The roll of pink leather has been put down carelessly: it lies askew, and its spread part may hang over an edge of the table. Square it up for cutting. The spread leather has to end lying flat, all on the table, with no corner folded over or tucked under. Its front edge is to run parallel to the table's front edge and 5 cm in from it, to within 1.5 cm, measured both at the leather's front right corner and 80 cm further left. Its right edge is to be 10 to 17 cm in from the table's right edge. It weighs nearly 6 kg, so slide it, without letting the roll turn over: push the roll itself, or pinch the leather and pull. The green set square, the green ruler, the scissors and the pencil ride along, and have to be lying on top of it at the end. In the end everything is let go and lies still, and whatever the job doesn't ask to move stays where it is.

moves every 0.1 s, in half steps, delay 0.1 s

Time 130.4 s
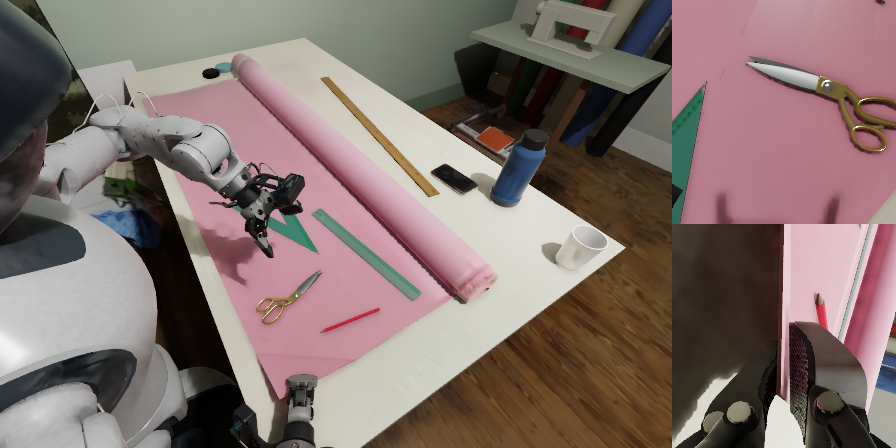C548 R482684307498540592503408540003e478597200 L473644368561576477465500406120e370610423

R485500498
R490500499500498500514
R494500499500498500512
R501498494500500500523
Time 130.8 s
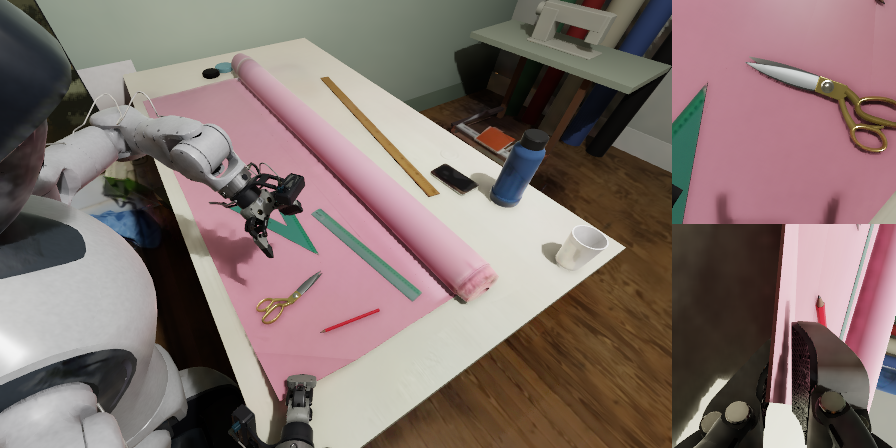C548 R481684307497540592503409540009e478596200 L473644368561576477465500406120e370610423

R510494489502500499515
R520496476502500499510
R529498463
R538496455
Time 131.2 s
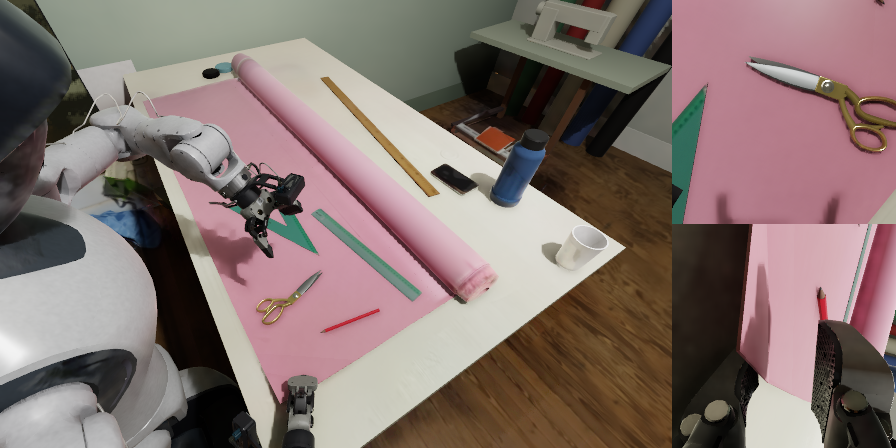C548 R482684303497539592504408539028e479593201 L473644368561576477465500406120e370610423

R543492452
R553462456
R559432462
R559406478498498497540
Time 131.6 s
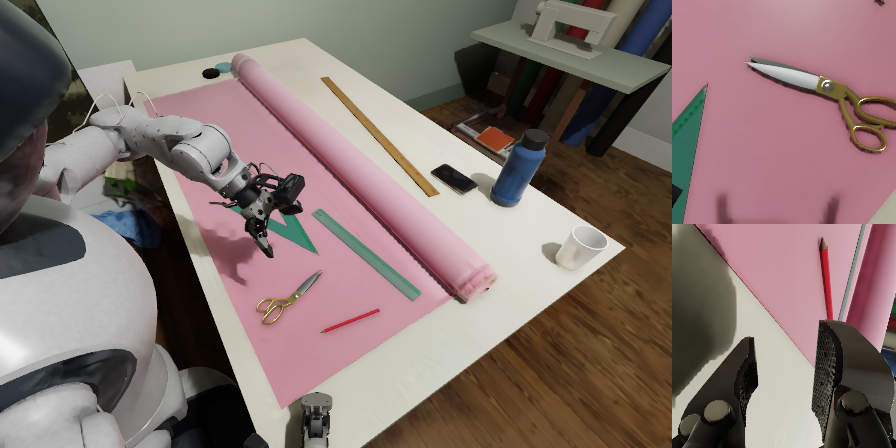C548 R491679295497539592505408539028e479583205 L473644368561576477465500406120e370610423

R556394492497498495540e457408514
R544404503499498494540e449434496
R537416510502500496540
R519452507502500496540
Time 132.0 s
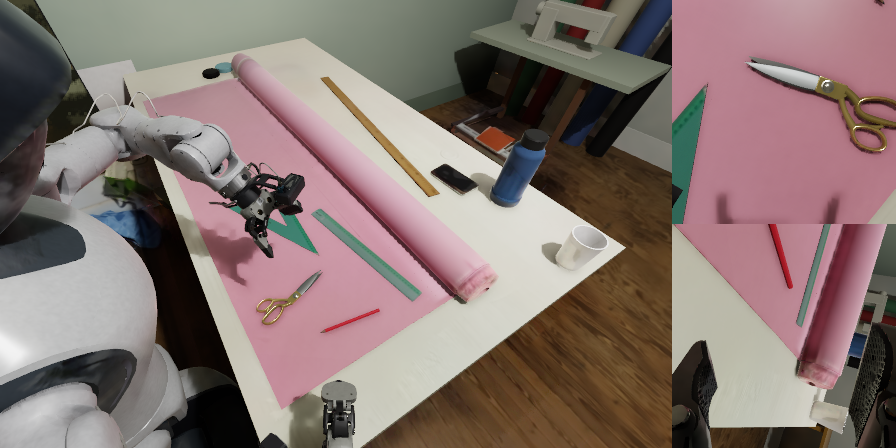C548 R500662292497540591504409540079e474568208 L473644368561576477465500406120e370610423

R508478505502498496534
R500492504502498499518
R502494503502500499507
R502494503
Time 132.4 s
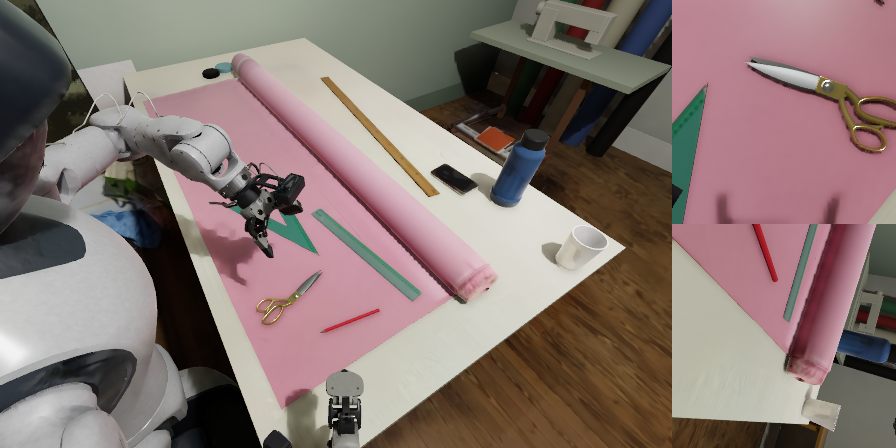C548 R501658293497540592503408540119e472565209 L473644368561576477465500406120e370610423

R500494504
R499496503
hold
hold
